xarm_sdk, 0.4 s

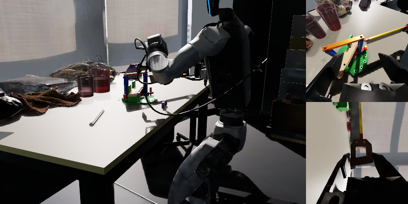R 231 -244 99, 94 35 0, 0 -1 100, 52. L 300 24 127, 56 -59 -58, -72 -69 0, 81. Camera -254 1065 312, 44 -86 -26, -89 -46 0
right.set_servo_cartesian([231.5, -244.1, 98.8, 89.9, -0.9, 110.3])
right.set_gripper_position(540)
left.set_servo_cartesian([299.9, 23.9, 127.0, 179.9, -54.5, -46.0])
left.set_gripper_position(840)

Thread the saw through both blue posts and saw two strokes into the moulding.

right.set_servo_cartesian([231.8, -242.9, 99.4, 90.1, -1.4, 109.5])
right.set_gripper_position(123)
left.set_servo_cartesian([299.9, 24.0, 127.1, 179.8, -54.5, -46.0])
